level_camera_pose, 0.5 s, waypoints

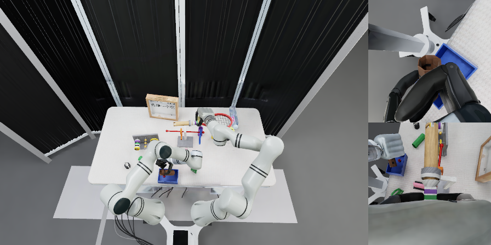R 68 939 639, -58 81 -8, -10 3 99, 19, tips -15 99 106, -32 117 133, -29 87 77, -41 86 60, -60 81 54. L -125 1150 424, -3 84 -55, -50 46 73, 31, tips 17 93 113, 42 119 139, 36 84 80, 49 85 63, 64 81 53. Camera 1255, 0 83 56, 100 1 0
R517735410442581492490503599019t500500500i500500500m500500500r500500500l500500500 L469788356497584445450546573031t500500500i500500500m500500500r500500500l500500500

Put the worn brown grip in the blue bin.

R517735410442581492490503599000 L469789356498583445450547573000
